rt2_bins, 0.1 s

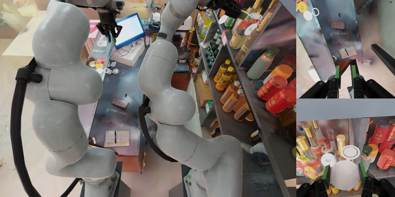R 572 -355 635, -3 -94 -35, -100 3 1, 60. L 612 243 448, -1 0 -100, -22 -98 0, 24. Camera -123 13 991, 55 2 -83, 4 -100 0

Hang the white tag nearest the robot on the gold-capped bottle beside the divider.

0 130 120 130 127 128 131 198 128 128 128 128 128 128 184
